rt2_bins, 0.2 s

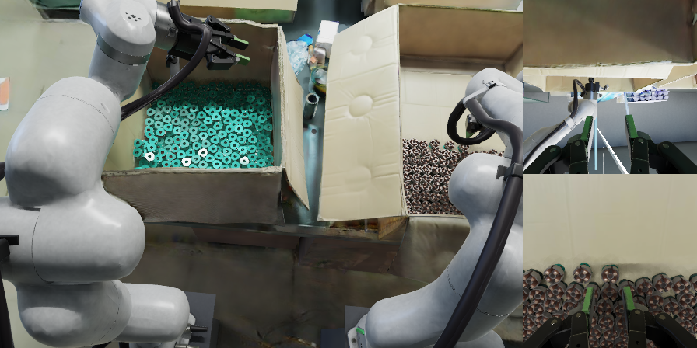R 594 -573 135, 3 2 -100, 1 -100 -2, 36. L 584 124 435, 15 -84 -52, 98 18 -1, 41. Camera -18 38 1163, 38 2 -92, 8 -100 1

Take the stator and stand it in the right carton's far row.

0 123 133 140 128 128 128 153 128 128 128 128 128 128 142
